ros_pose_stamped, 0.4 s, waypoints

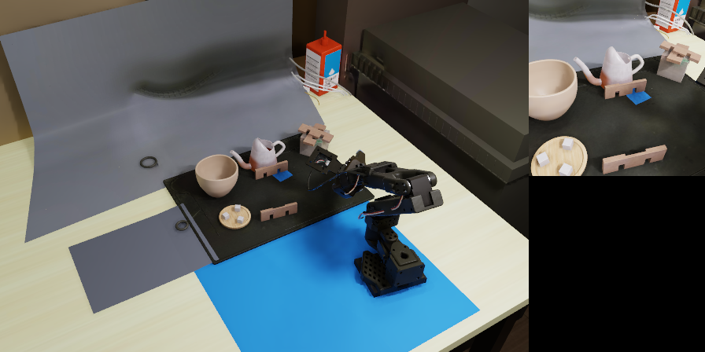R 193 3 45, 68 3 -74, -51 75 -43, 77. Camera -517 393 758, 71 -23 -66, -31 -95 0
pose: {position: {x: 0.1926, y: 0.0031, z: 0.0454}, orientation: {x: -0.338, y: 0.868, z: -0.115, w: 0.345}}
gripper: {position: 0.0767}

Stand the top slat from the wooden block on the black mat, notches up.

pose: {position: {x: 0.2309, y: -0.0057, z: 0.0570}, orientation: {x: -0.448, y: 0.791, z: -0.205, w: 0.362}}
gripper: {position: 0.0587}
